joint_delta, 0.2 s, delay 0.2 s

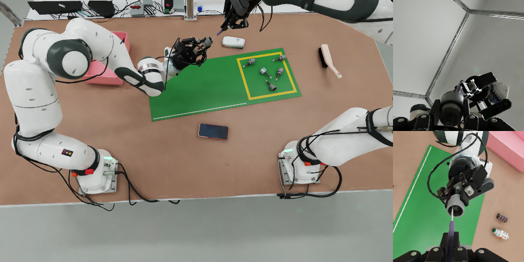R joints 41 -8 -5 -112 20 121 -91, 438 -117 438, 6 43 -90, 86 44 26, 10. L joints -20 38 -21 -118 -133 79 47, 434 -47 357, 8 -77 63, 46 59 67, 32. Camera -174 26 1018, 31 -2 -95, -4 -100 1

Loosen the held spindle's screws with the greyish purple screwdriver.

R493478490492490483490490 L503501494504504508498468
